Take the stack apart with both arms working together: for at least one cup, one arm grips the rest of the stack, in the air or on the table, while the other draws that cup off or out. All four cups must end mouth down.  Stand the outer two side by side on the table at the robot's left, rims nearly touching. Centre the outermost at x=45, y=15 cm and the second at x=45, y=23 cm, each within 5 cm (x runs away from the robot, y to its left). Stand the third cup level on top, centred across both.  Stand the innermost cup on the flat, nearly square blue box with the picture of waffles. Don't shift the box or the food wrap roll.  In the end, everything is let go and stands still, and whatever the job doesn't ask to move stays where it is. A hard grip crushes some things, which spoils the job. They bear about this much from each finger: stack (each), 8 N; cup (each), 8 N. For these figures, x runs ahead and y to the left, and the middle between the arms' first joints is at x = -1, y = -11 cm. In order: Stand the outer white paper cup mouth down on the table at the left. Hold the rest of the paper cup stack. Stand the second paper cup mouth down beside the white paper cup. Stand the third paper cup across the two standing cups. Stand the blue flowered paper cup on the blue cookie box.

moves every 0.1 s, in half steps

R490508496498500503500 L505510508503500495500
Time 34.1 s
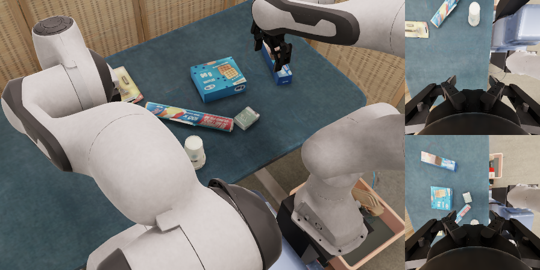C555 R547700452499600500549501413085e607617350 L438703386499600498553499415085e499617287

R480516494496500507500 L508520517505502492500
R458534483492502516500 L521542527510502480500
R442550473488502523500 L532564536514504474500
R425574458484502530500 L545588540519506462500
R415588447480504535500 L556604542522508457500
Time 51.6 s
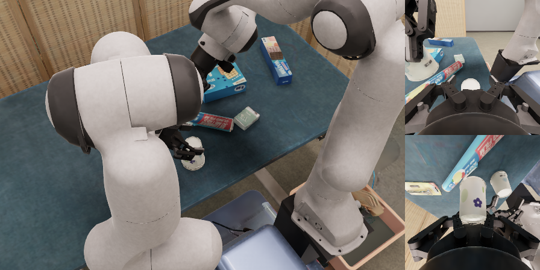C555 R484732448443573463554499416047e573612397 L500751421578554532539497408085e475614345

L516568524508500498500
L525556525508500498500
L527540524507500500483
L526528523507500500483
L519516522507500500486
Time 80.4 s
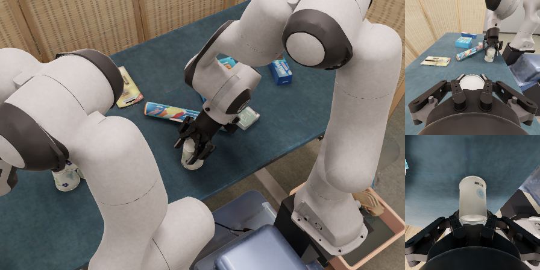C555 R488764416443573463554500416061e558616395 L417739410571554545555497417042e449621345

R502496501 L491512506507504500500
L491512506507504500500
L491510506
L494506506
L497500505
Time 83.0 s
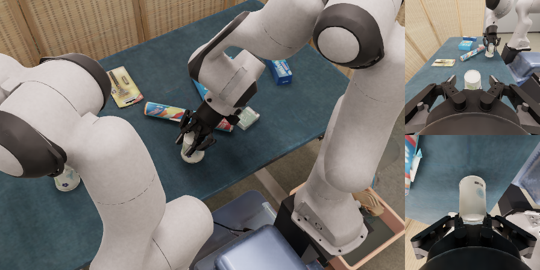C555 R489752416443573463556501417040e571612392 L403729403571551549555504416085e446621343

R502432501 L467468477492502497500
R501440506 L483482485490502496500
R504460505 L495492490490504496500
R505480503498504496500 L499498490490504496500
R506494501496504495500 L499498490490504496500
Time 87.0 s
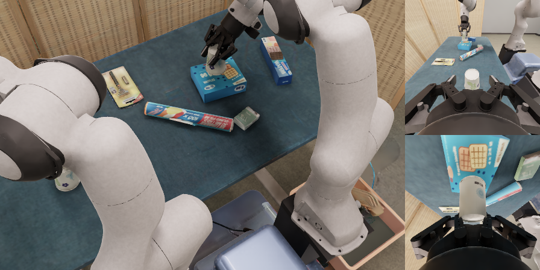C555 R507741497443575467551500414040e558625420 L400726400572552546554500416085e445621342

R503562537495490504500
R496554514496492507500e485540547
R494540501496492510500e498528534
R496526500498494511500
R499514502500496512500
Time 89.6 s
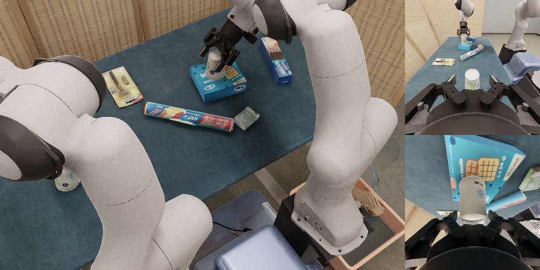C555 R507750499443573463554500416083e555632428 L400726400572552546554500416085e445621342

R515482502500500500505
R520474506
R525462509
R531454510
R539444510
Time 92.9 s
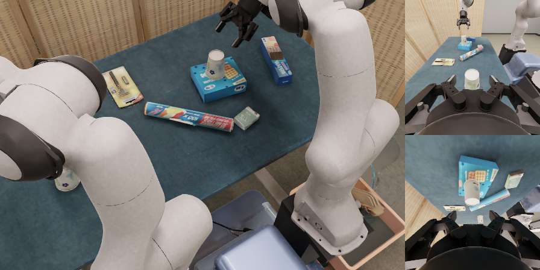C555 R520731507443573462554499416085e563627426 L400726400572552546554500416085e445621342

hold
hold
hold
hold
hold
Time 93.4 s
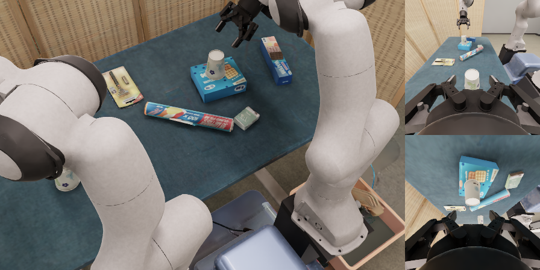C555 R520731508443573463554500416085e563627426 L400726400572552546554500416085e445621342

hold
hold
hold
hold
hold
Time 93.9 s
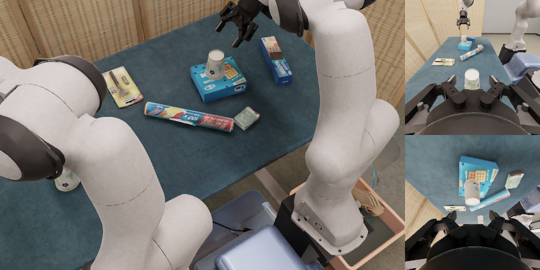C555 R520731508443573463554500416085e563627426 L400726400572552546554500416085e445621342

done
